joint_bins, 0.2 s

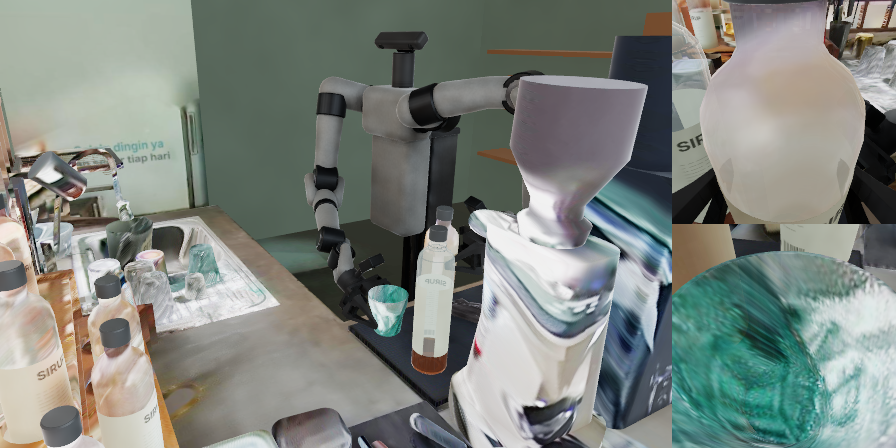R joints -11 -11 -61 -68 -7 11 -38, 309 344 42, -14 89 -43, 99 16 0, 70. L joints -12 110 -87 -107 73 -83 -17, 227 418 191, 96 -25 -16, -25 -97 1, 66. Camera 947 1093 618, -53 -78 -34, -83 56 0

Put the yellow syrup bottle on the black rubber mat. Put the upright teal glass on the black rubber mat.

129 127 128 130 127 126 128 83 128 128 128 128 127 128 129 75
